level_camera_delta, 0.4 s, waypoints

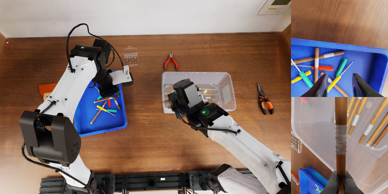R 119 660 253, -20 81 55, 33 58 -74, 7. L -122 655 275, 21 98 -6, 33 -13 -93, 28. Camera 794, 1 93 37, 100 -1 0

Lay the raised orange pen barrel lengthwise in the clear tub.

R617489535466538500493 L477525531504529516501
